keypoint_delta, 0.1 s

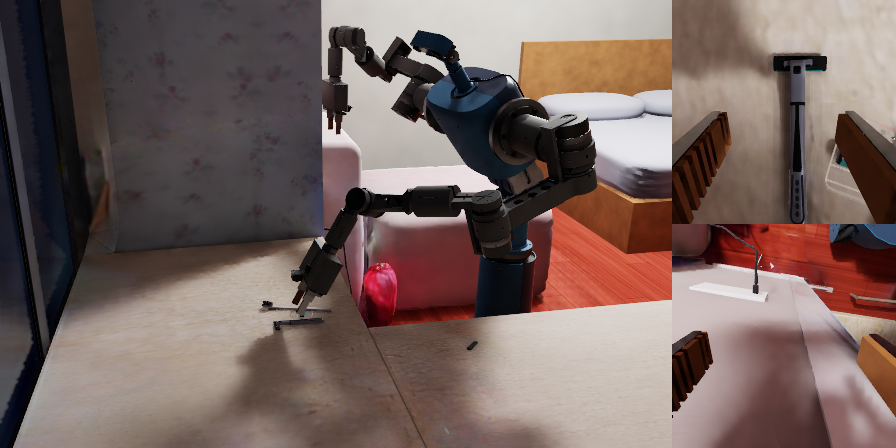R -5 509 2303, -1 100 -1, 32 -1 -95, 68. L -89 776 1561, -48 87 -13, -25 1 97, 47. Camera 835, 0 34 94, 100 0 0

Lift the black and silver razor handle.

R500500500500500500500500500 L500500500501500496499500505
